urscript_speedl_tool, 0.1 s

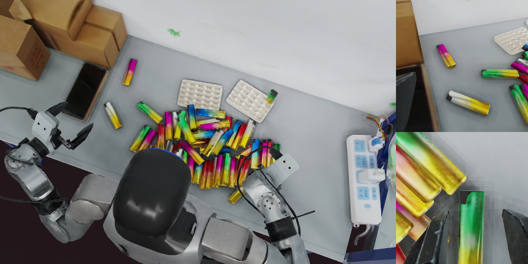R 196 1229 231, 35 90 25, 60 -1 -80, 36. L -290 1091 360, 63 25 74, 77 -4 -64, 82. Camera 1261, 0 96 28, 100 0 0

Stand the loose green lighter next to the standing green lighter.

speedl(in_tool([-0.002, 0.000, 0.013, 0.00, 0.00, 0.00]), a=5) # right
rq_move(147) # right
speedl(in_tool([0.000, 0.000, 0.000, 0.00, 0.00, 0.00]), a=5) # left
rq_move(0) # left
